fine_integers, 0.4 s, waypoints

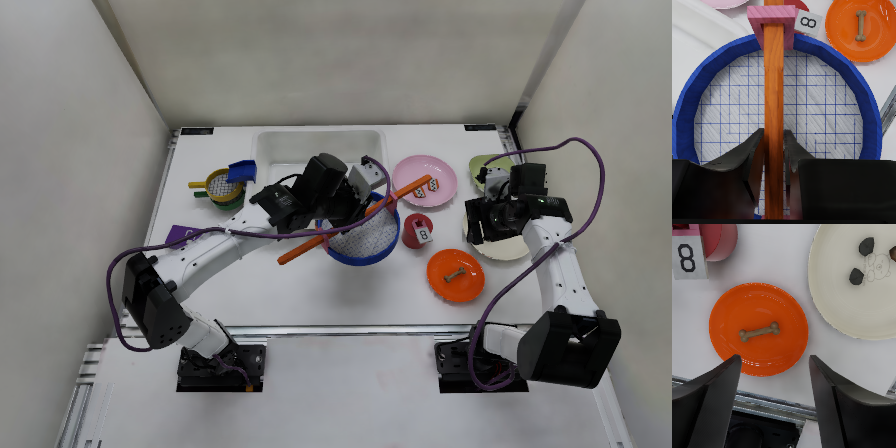R 253 -315 164, 48 14 -87, 24 -97 -2, 55. L 253 -21 246, 40 -69 -61, -85 -52 3, 14. Camera -201 36 959, 52 0 -85, -1 -100 0
25307,-31496,16403,-29375,-3547,-7769,5529,25308,-2052,24628,21604,-11905,10409,1373

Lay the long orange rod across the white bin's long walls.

25388,-31497,16394,-29331,-3764,-7710,5610,31952,-1687,27530,23409,-9048,12095,48
